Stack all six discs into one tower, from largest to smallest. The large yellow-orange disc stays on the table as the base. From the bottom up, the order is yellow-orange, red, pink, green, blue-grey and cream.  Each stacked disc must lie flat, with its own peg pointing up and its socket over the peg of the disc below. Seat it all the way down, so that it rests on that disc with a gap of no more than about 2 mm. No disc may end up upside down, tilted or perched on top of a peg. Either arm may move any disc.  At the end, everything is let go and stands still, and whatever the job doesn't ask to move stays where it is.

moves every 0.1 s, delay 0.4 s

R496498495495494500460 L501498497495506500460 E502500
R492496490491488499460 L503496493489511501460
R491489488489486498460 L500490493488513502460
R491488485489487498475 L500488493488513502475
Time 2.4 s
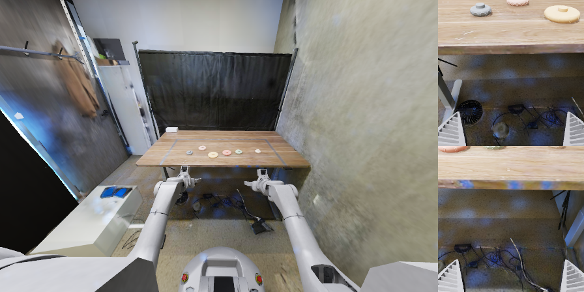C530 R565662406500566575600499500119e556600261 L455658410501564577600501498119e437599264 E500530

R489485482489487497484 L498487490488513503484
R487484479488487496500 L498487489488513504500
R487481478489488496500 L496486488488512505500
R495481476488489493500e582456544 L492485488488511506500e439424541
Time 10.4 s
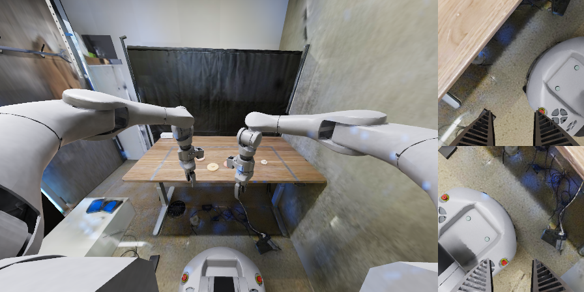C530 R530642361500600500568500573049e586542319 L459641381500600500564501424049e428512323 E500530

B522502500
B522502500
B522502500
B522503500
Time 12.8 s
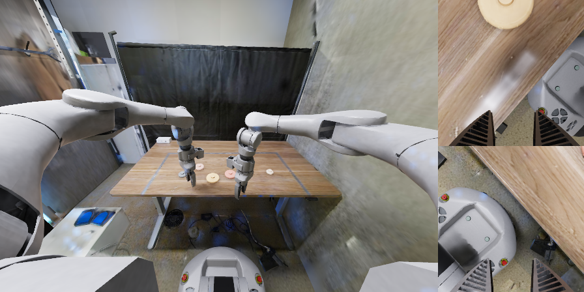C529 R529638365500600500567500574049e586538324 L459638385500600500565501424049e428509326 E500530

B522502500
B522503500
B522503500
B522503500
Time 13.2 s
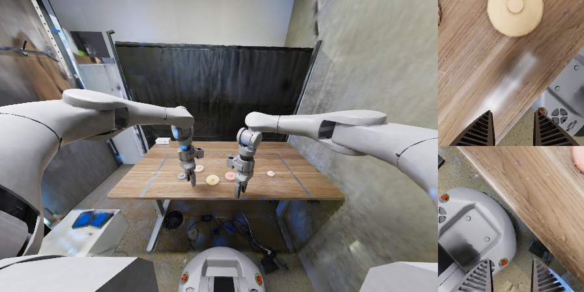C529 R533639365500600500567500574049e590540324 L462639384500600500565501424049e431510325 E500530

B522502500
B522502500
B522502500
B522502500
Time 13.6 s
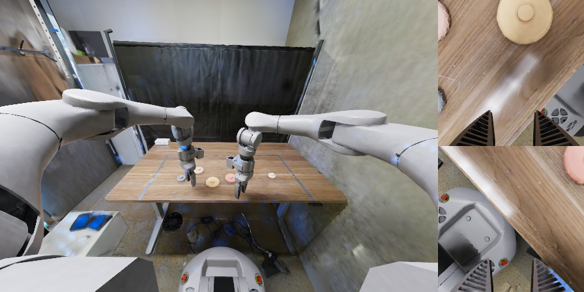C529 R529634366500600500567500574049e586534325 L458633385500600500566501424049e428504326 E500530

B522502500
B522502500
B522502500
B522503500
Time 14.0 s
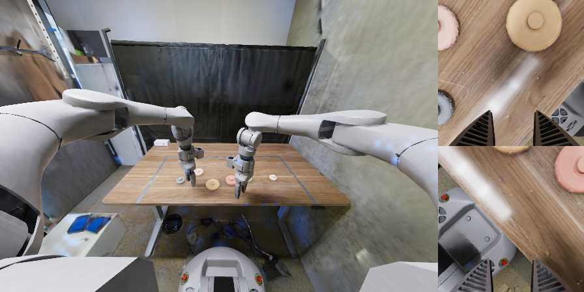C530 R531639363500600500568500573049e587540322 L460639383500600500565501424049e429510325 E500530

B522503500
B522503500
B522502500
B522502500
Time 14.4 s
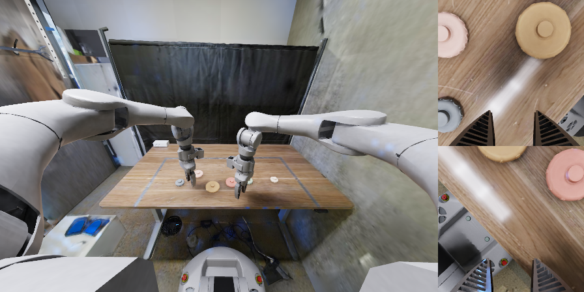C530 R527644364500600500568500574049e584544323 L457644384500600500565501424049e426515326 E500530

B522502500
B522502500
B522502500
B522502500
